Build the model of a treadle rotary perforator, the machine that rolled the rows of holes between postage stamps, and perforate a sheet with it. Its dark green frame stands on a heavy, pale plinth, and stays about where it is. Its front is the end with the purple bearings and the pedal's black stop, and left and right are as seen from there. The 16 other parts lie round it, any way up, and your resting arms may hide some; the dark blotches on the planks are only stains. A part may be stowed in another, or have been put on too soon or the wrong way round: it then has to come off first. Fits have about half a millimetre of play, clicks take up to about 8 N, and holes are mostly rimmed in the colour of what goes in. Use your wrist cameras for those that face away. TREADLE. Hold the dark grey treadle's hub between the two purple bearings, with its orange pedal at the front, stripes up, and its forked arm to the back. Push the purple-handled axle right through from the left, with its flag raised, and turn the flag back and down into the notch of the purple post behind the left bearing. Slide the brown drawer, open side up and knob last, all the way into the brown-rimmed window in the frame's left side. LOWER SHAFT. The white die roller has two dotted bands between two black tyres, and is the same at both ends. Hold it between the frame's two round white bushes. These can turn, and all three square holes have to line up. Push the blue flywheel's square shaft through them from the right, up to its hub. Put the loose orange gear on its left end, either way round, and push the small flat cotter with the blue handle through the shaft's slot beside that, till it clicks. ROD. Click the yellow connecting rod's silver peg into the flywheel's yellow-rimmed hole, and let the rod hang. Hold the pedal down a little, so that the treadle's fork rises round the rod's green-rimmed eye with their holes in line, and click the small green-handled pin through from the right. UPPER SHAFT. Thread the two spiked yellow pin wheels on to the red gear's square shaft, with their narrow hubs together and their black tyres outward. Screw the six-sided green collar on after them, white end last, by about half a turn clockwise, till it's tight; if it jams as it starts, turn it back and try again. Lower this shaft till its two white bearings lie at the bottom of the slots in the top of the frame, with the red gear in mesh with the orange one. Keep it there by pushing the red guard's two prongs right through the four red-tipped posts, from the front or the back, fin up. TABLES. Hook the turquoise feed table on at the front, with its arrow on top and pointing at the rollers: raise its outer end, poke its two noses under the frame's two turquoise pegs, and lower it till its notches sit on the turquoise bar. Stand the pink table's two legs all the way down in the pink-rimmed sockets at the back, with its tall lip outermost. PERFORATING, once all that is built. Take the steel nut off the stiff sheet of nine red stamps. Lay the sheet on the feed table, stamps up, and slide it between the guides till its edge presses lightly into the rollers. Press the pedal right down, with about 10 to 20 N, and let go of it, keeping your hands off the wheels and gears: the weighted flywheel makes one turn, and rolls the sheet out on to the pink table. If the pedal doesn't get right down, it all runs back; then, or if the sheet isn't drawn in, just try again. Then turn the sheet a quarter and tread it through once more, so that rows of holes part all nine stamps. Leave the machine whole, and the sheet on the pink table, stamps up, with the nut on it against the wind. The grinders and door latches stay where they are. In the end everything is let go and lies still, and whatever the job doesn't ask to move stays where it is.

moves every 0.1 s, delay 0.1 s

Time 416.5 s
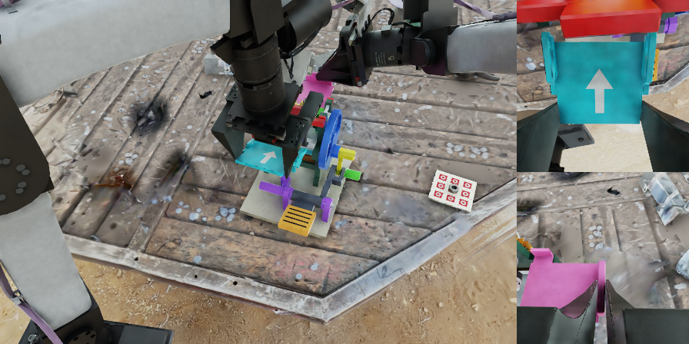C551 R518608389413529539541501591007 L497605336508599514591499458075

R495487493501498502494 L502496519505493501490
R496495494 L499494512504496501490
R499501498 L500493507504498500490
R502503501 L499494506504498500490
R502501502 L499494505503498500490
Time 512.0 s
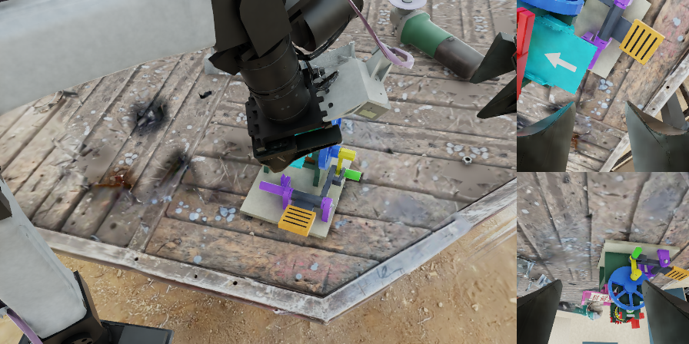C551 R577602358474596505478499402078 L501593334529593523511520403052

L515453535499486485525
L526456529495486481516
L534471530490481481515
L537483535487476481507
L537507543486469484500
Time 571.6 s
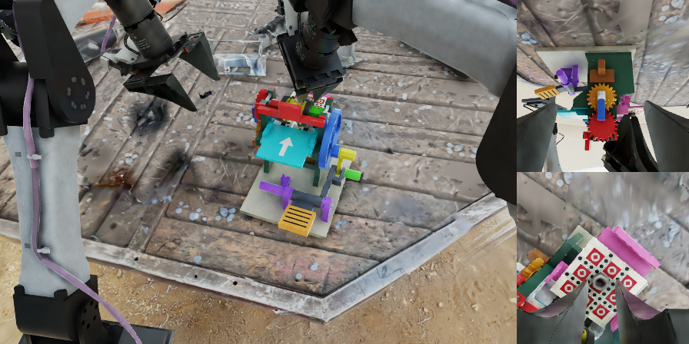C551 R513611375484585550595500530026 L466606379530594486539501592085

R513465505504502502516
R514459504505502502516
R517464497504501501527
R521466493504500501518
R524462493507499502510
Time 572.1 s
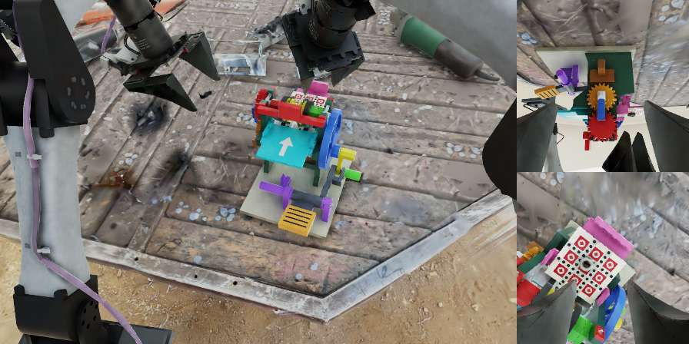C551 R519602374486585550596500527055 L466606379530594486539501592085

R526461493508499503500
R520468496507499502500
R514477497505499502500
R503490496503498501500
R495497495501497500500
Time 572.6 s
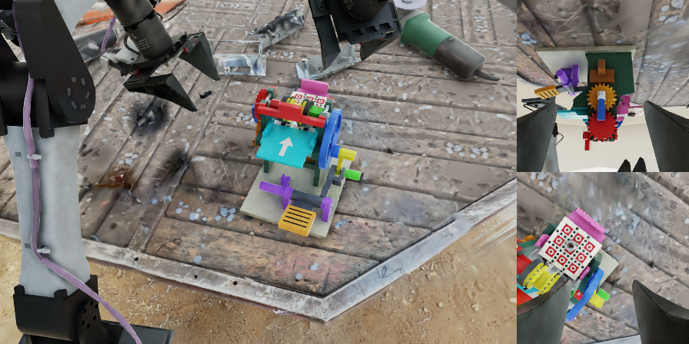C551 R527590372484581556596500527060 L466606379530594486539501592085

R494497497501497500500
R496496499
R496496499
R496496499
R496496499
R496496499
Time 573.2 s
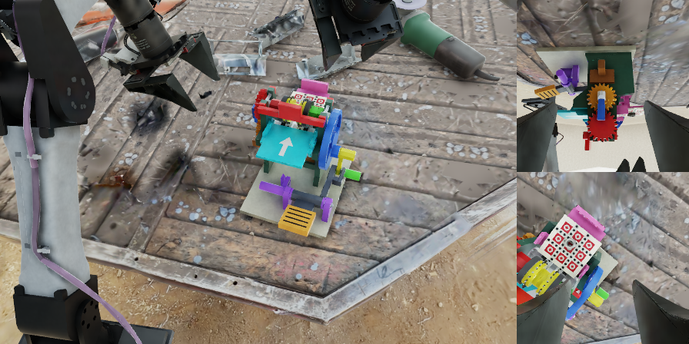C551 R527590371484581556596500528060 L466606379530594486539501592085

R497496499
R497496499
R498496499
R499497500
R500496500
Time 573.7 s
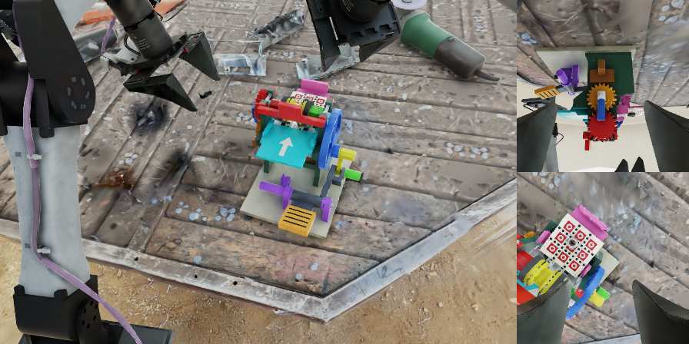C551 R526590371483581556596500529060 L466606379530594486539501592085

R500497500
hold
hold
hold
hold
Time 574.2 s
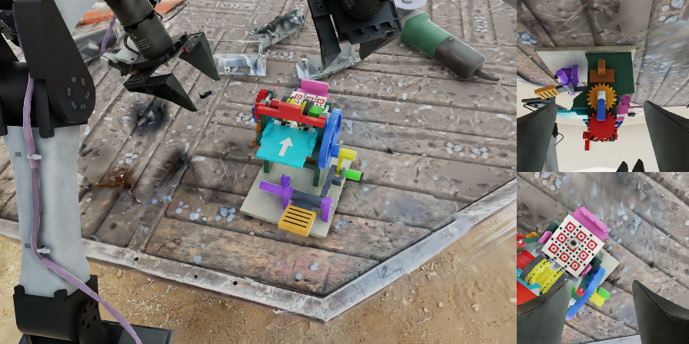C551 R526589371482580557596500529060 L466606379530594486539501592085

hold
hold
hold
hold
hold
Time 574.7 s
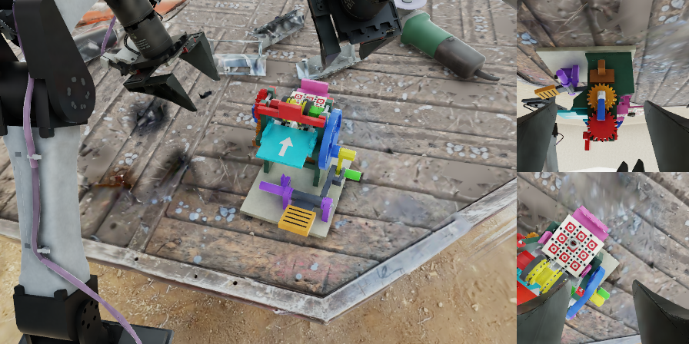C551 R526589371482580557596500529060 L466606379530594486539501592085

hold
hold
hold
hold
hold
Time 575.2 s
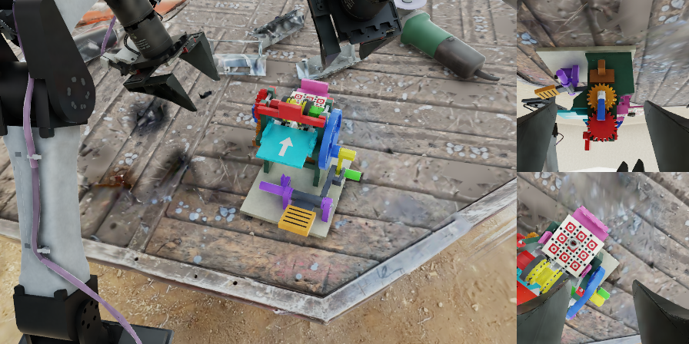C551 R526589371482580557596500529060 L466606379530594486539501592085

done
